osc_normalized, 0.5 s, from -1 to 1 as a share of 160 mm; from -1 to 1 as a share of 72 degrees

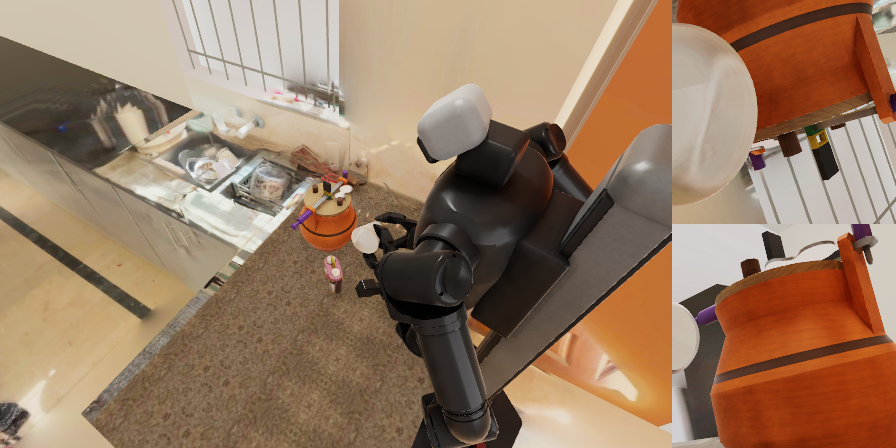R 291 -63 143, 82 56 11, -5 26 -96, 73. L 285 -35 152, 88 -47 6, -21 -27 94, 75. Camera -93 565 987, 43 -50 -75, -76 -65 0

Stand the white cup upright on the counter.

[0.014, -0.069, -0.013, 0.000, 0.000, 0.000, -0.60, -0.116, 0.339, 0.034, 0.097, -0.051, -0.081, 0.27]
